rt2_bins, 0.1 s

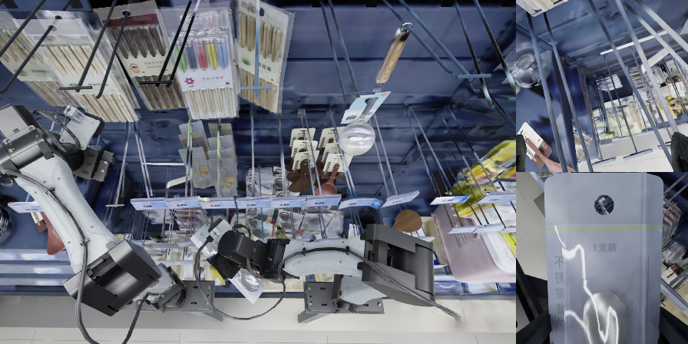R 104 112 896, 26 66 -71, 79 -57 -23, 62. L 275 404 1118, 57 10 -81, -23 -94 -27, 93. Camera -102 -6 1707, 49 1 -87, 1 -100 -1

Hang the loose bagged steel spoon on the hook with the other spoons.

0 129 129 131 131 122 130 106 129 139 128 126 126 133 12
